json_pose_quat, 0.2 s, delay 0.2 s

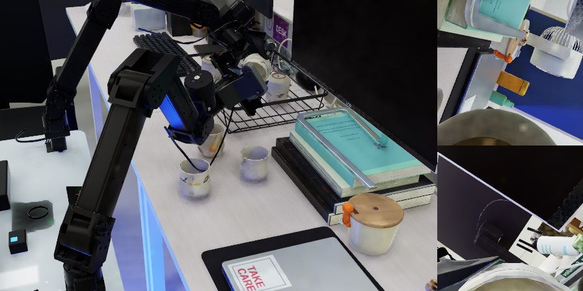R 469 79 200, 86 40 31, 45 -33 -83, 87. L 486 105 187, 20 -93 -31, 37 -22 90, 72. Camera -10 -1026 674, 29 82 -50, 94 -33 0
{"right": {"position": [0.469, 0.079, 0.200], "rotation": [0.549, -0.558, 0.181, -0.595], "gripper": 0.087}, "left": {"position": [0.486, 0.105, 0.187], "rotation": [0.587, 0.780, 0.213, -0.034], "gripper": 0.072}}

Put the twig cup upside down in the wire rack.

{"right": {"position": [0.460, 0.068, 0.194], "rotation": [0.534, -0.582, 0.167, -0.590], "gripper": 0.088}, "left": {"position": [0.492, 0.115, 0.190], "rotation": [0.580, 0.791, 0.192, -0.018], "gripper": 0.046}}
